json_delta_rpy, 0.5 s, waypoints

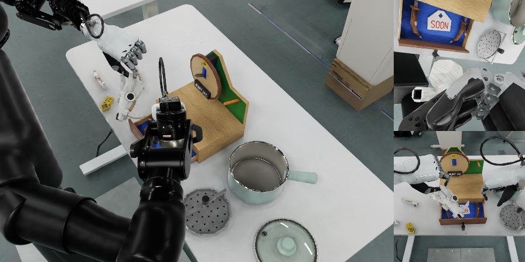R 317 -105 233, -53 30 -80, 58 81 -8, 37, tips -67 129 181, -66 181 195, -65 125 143, -84 131 130, -103 137 119. L 346 66 281, -4 -52 -85, 32 -81 49, 16, tips 38 116 194, 42 167 209, 45 124 154, 66 127 145, 87 134 139. Camera 105 -620 998, 32 50 -81, 84 -55 0

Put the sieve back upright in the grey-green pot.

{"right": {"position": {"x": 28.4, "y": -102.4, "z": -80.0}, "rotation": {"roll": -12.6, "pitch": -19.8, "yaw": -3.0}, "grip": 0.49, "thumb": {"thumb_x": 0.1, "thumb_y": 0.6, "thumb_z": -0.2}, "index": {"index_x": -0.2, "index_y": -0.7, "index_z": 0.0}}, "left": {"position": {"x": 64.0, "y": -30.1, "z": -10.0}, "rotation": {"roll": 29.0, "pitch": -20.0, "yaw": -10.6}, "grip": 0.00, "thumb": {"thumb_x": -0.1, "thumb_y": -0.3, "thumb_z": 0.1}, "index": {"index_x": 0.0, "index_y": -0.3, "index_z": 0.0}}}
